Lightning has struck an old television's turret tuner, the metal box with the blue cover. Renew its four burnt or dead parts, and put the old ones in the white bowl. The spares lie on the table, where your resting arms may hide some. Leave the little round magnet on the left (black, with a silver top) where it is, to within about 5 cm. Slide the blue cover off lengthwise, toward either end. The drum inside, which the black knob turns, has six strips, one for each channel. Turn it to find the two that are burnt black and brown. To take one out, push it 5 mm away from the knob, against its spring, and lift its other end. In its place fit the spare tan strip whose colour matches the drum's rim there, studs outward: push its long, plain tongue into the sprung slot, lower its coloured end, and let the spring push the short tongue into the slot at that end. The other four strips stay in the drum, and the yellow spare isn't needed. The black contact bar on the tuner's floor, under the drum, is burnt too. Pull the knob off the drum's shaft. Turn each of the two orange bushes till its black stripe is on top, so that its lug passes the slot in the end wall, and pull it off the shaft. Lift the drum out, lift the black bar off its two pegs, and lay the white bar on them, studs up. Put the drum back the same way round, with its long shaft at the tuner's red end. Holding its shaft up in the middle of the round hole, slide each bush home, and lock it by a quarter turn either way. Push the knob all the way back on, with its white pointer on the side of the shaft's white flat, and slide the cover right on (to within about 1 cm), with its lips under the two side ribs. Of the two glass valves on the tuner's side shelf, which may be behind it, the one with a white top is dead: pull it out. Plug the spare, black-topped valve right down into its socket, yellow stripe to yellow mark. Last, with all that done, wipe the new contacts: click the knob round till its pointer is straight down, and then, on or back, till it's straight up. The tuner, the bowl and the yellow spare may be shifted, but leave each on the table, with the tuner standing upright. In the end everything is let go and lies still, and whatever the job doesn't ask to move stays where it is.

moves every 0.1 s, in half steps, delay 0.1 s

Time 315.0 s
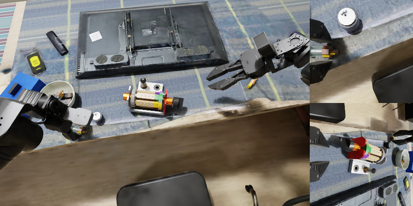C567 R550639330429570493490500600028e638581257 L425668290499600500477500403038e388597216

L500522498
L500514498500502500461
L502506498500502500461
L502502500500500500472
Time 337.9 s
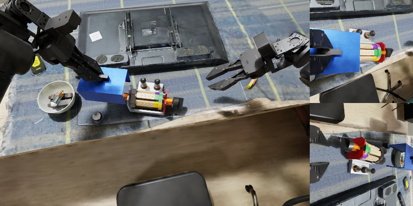C567 R550638330428569493490501600031e638584257 L454623326547588494489499401012e406586250

L502496500
L502496500
L502496500
L502496500
L502496500
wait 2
L502514500
L504532501502502500490
L500534498
L498528498
L498524498e493490495
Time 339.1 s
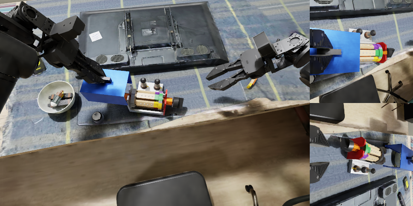C567 R550638330428569493490501600031e638584257 L455628326547588495488501401012e405588249

L498524498e493486495
L492532499
L496544499
L496552499
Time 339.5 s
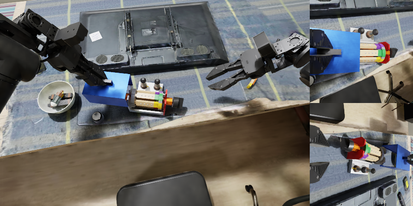C567 R550638330428569493490501600031e638584257 L455633326547588495488501401012e405587249

L496552499
L496540497
L496530497
L496524499
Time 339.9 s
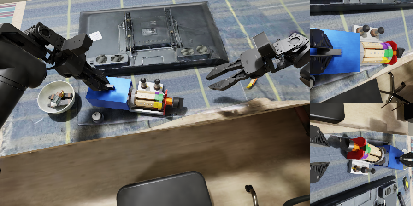C567 R550638330428569493490501600031e638584257 L455641326547588495488501401012e405590248

L498524500e498496498
L498516498e498494498
L494504497
L496500499
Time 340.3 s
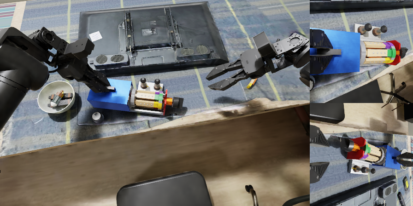C567 R550638330428569493490501600031e638584257 L455644326547588495489500401012e405590248

hold
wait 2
L509502497
L519502497502500502490
L525502496
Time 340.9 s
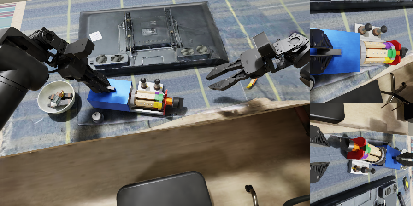C567 R550638330428569493490501600031e638584257 L455644326546588495489501401012e404590248

L525500496
L527502496
L529502495
L517502497
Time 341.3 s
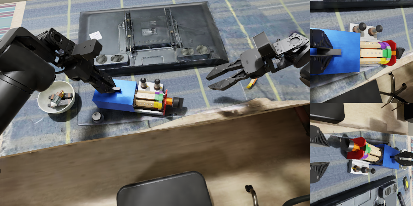C567 R550638330428569493490501600031e638584257 L461644325546589496489501401012e405590249

L507502497
hold
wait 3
L516502499
L533500495
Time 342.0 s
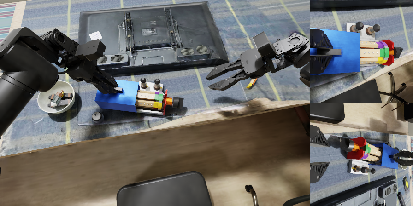C567 R550638330428569493490501600031e638584257 L462644325546589496489501401012e405590249

L544500493
L543500495500500498490
L541500495
L541500495
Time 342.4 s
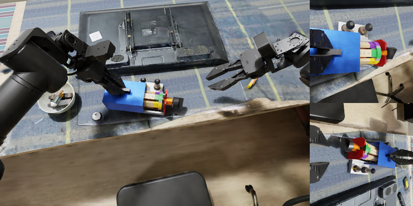C567 R550638330428569493490501600031e638584257 L470644324546589496489501401012e407590250

L543500495
L543500495
L543500495
L543500495498502498490
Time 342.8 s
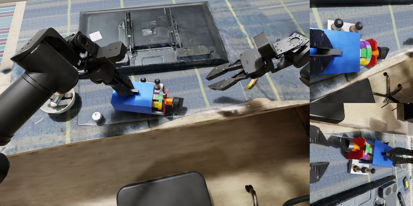C567 R550638330428569493490501600031e638584257 L479644323547588496490501401012e409591252

L541500495
L541500497
L535502496e516514511
L529502497e513516508
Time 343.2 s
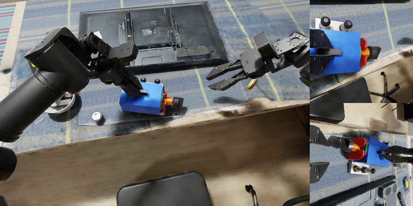C567 R550638330428569493490501600031e638584257 L487644322547588495489500401012e412591255

L525500496
L525500496
L514500498
L511502498
